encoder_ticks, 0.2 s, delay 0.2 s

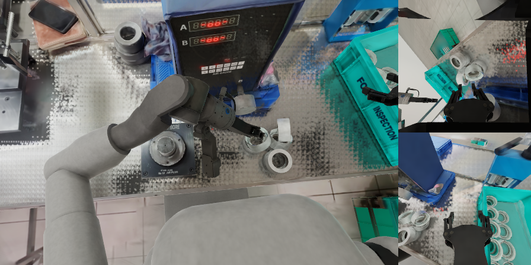R joints -27 43 58 -117 15 55 69, 361 -446 202, 76 28 -58, 36 -93 2, 72. L joints -55 22 59 -110 21 -44 -73, 279 -122 139, -14 -63 -77, 47 64 -61, 30. Camera 131 43 756, 27 -3 -96, -12 -99 0
1744,2536,2707,716,2219,2678,2829,72,1424,2302,2720,800,2286,1550,1214,30

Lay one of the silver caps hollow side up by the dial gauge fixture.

1744,2536,2707,716,2219,2678,2829,72,1414,2299,2748,810,2310,1549,1234,28
